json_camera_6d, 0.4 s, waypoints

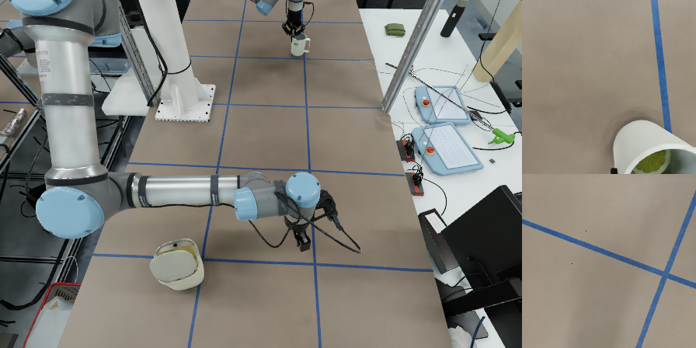R 105 180 898, 3 49 87, 31 83 -47, 88. L 181 -770 1640, 1 56 83, 99 13 -10, 6. Camera 1020, -1 -56 -83
{"right": {"position": [0.105, 0.180, 0.898], "rotation": [0.951, -0.286, 0.121, 0.308, 0.826, -0.471], "gripper": 0.088}, "left": {"position": [0.181, -0.770, 1.640], "rotation": [0.161, -0.818, 0.551, 0.987, 0.126, -0.102], "gripper": 0.006}}

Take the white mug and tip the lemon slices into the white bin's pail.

{"right": {"position": [0.104, 0.055, 0.961], "rotation": [0.908, -0.416, -0.054, 0.346, 0.815, -0.464], "gripper": 0.088}, "left": {"position": [0.184, -0.788, 1.520], "rotation": [0.453, -0.742, 0.494, 0.891, 0.369, -0.263], "gripper": 0.000}}
